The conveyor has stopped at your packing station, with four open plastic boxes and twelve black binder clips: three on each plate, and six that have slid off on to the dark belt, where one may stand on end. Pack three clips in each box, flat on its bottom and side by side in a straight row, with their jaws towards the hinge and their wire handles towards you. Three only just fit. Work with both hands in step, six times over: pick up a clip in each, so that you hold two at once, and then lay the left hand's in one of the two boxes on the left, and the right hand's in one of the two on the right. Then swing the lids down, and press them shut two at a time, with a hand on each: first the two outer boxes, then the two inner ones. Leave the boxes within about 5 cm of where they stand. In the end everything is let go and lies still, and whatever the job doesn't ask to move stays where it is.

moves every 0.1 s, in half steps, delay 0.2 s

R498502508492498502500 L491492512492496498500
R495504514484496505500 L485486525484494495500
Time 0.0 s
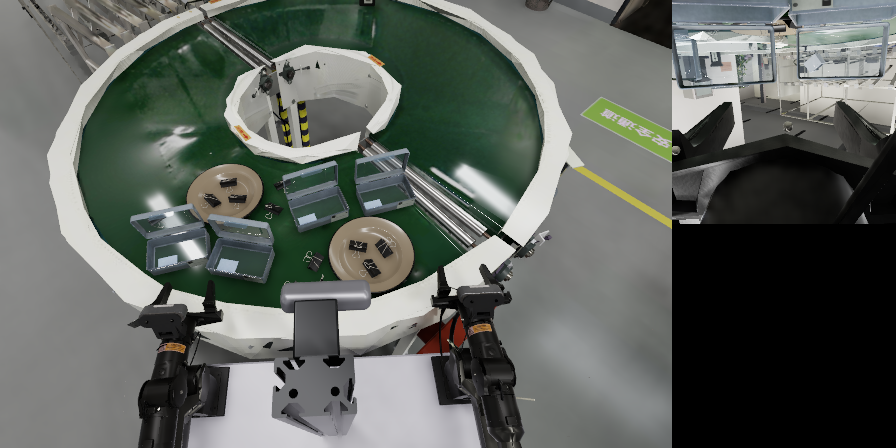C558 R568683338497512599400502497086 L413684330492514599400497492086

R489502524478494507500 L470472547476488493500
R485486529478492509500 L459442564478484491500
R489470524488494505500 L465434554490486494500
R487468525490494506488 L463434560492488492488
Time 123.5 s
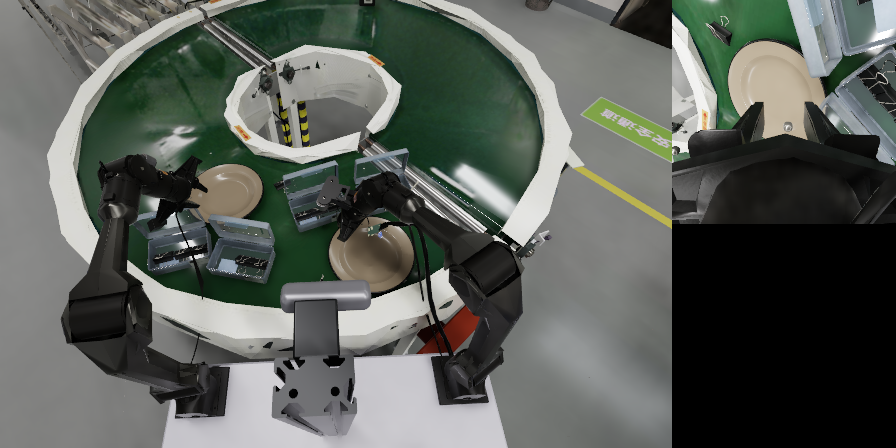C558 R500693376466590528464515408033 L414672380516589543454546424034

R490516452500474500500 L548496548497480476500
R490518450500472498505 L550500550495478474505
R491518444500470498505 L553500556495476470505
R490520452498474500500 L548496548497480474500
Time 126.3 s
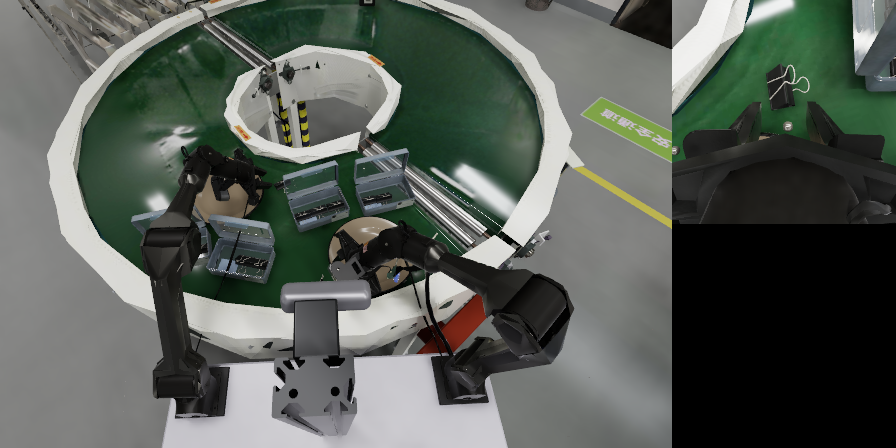C558 R497699342451586513552541425038 L445705420550578536540516410038

R495536478482502497500 L518460495502498490500
R495534480482502497500 L518454495502500490500
R495534478484502497500 L518454495502500490500
R495534478484502497500 L518452493502500490500
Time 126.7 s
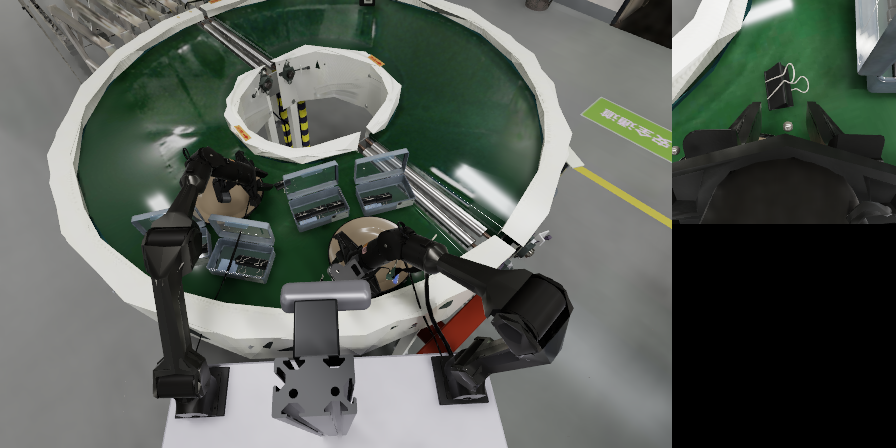C558 R496699341450586513553541426038 L445707420551578536541515410038

R499528482486500497500 L516456493502502492500
R499516488490500498500 L512466495502502494500
R500508492 L508482496
R500504492 L506492498
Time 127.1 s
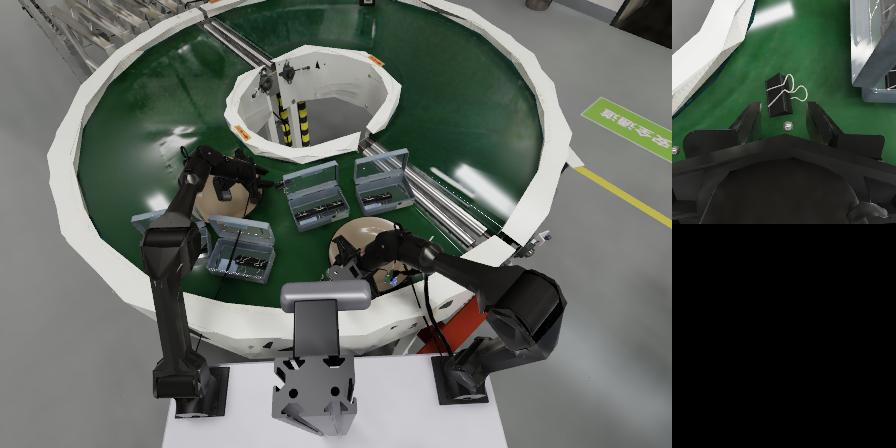C558 R496703340451587509552537423038 L447703420553576537542514410038

R500500496
hold
hold
hold
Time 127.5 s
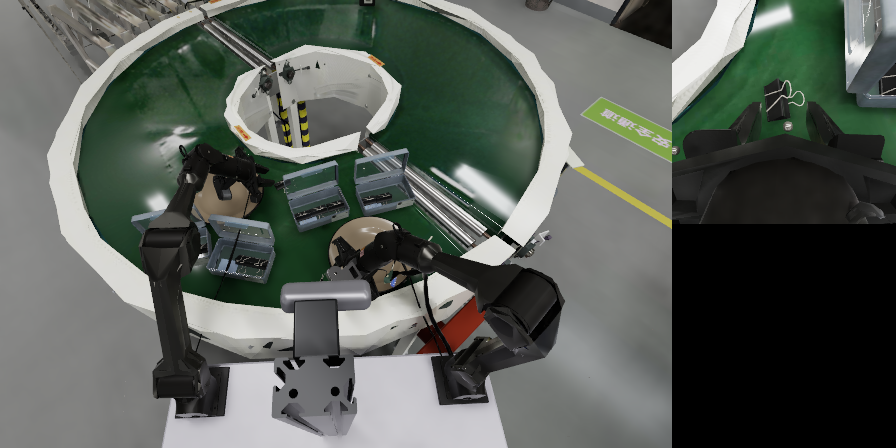C558 R496703339452587507553535423038 L447701420554576536542513410038

hold
hold
R496510502498500498500 L510514506
R494524502496498496500 L519526513500504500500
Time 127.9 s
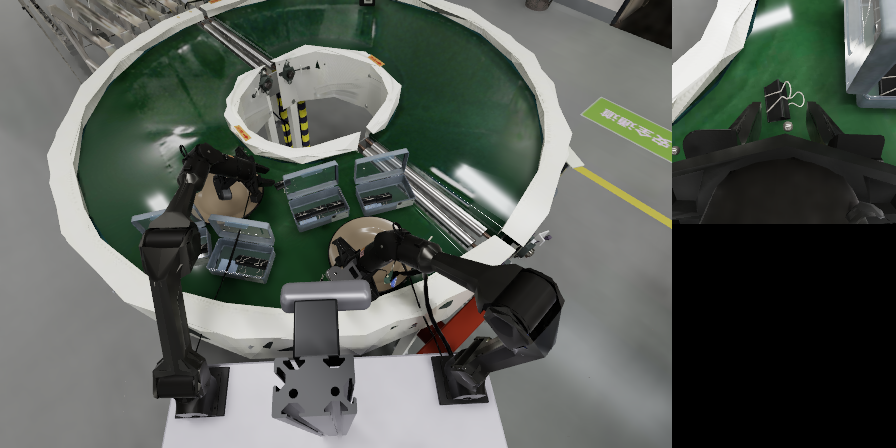C558 R496703339452587506553535422038 L448701420554576536542514410038

R492532502494498494500 L525538517
R490532504494498494500 L525546519498504500500
R492520504 L515538513
R494516504498498498500 L511532513500502500500
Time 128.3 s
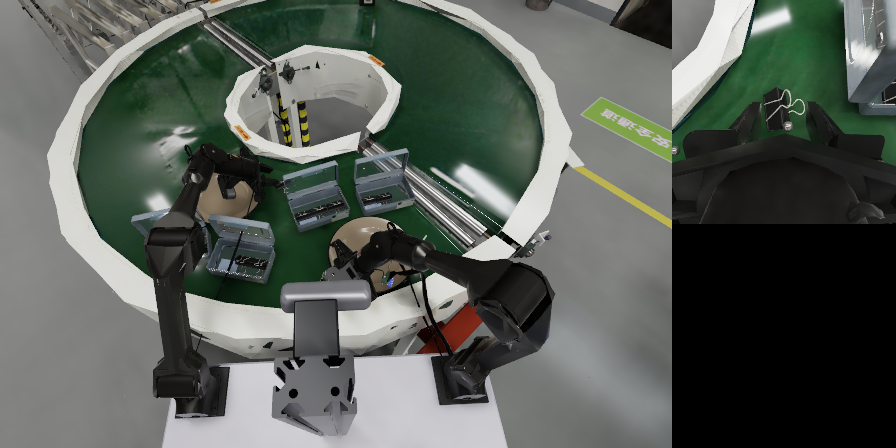C558 R495708338455589503554530421038 L451704421555575535539514409038

R494512504498498498500 L509528512
R494512506 L509526512500502502500
R494510504500498498500 L509526512
R494510502 L508524510500502502500
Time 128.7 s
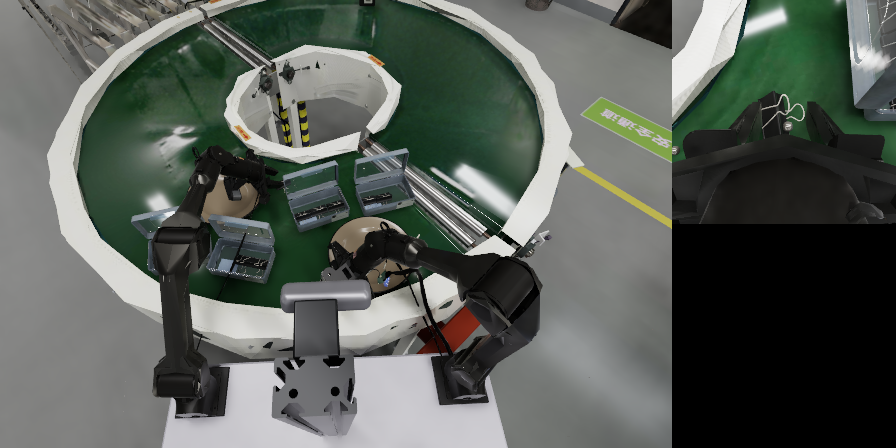C558 R494711339457590500555527421038 L454708423556575534538513408038

R494508504500498498500 L506524506
R496508504 L506526506
R496510504500498498500 L506526506500502502500
R498506502 L502520504
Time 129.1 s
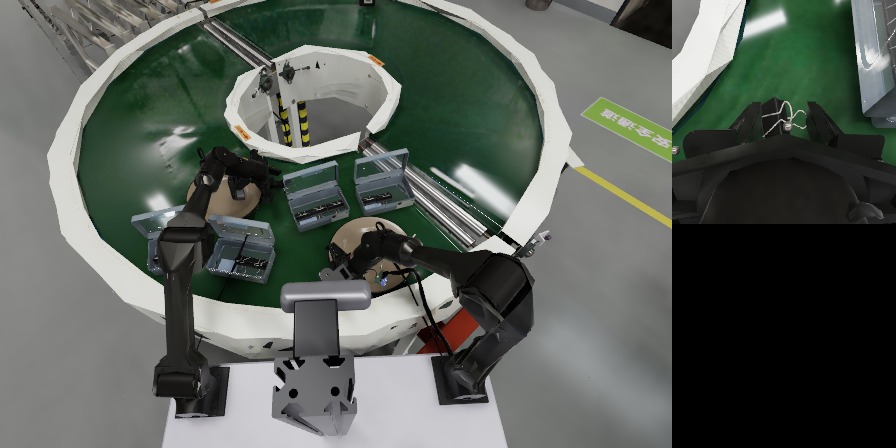C558 R494713339458591499556525421038 L455709424557575534537514408038

L498514504
R500498504 L496510504
R500496504 L496510504
R500496502 L496510502
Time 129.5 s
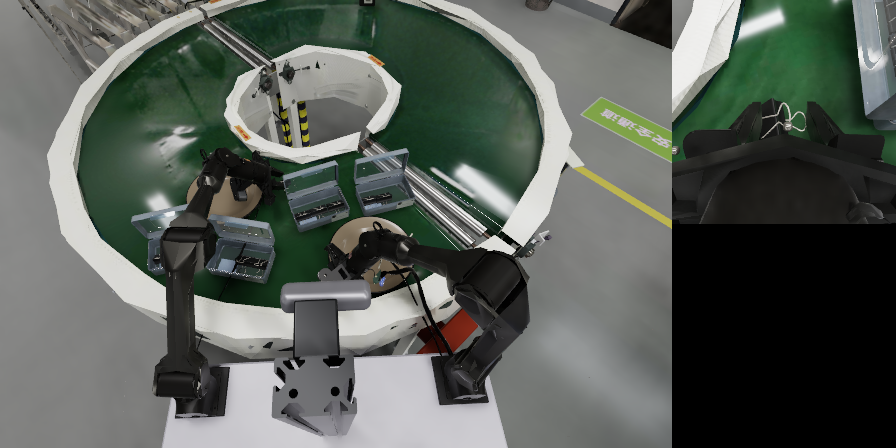C558 R493715339459591498556524421038 L456711424557575533537513408038

L498510502
L498508502
L498508502
L498506502
L498504502
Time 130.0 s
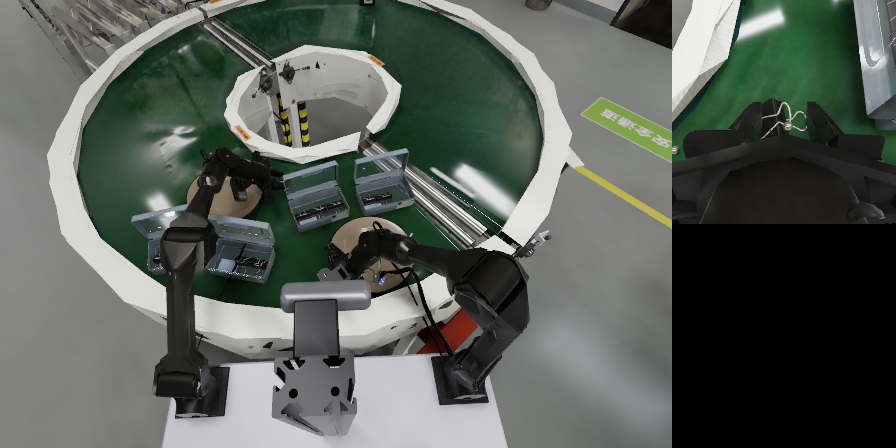C558 R493714339459591498556524421038 L456712425557575534537514408038

hold
hold
hold
hold
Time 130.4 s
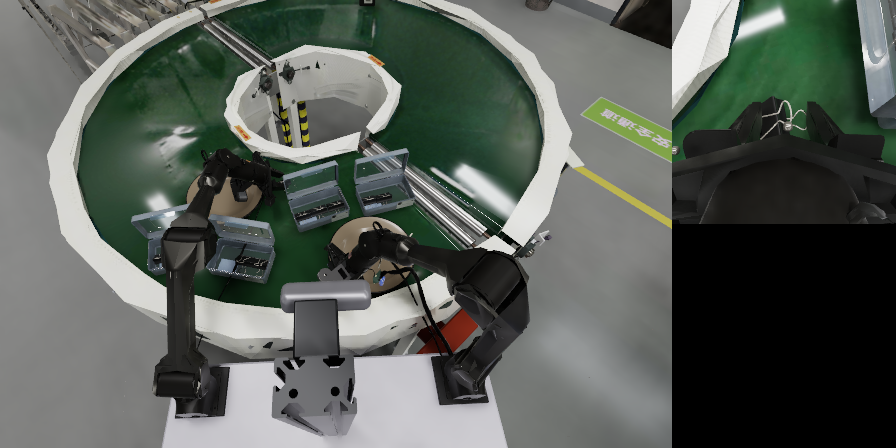C558 R493714339459591498556524421038 L456712425556575534536514408038

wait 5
R502502500500500500463 L500500498500500500462
R502502500500500500463 L500500498500500500462
R500502500498502500477 L500500498500500500477
L500516492
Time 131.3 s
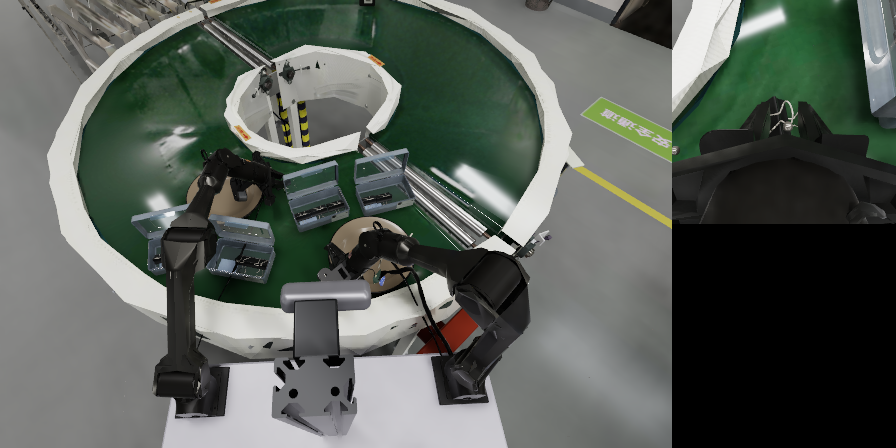C558 R493714339458591499556525421004 L456710426556574536537516409005

L500518490494502500500
L502518490494502500500
L502516492
R496486490 L500506492
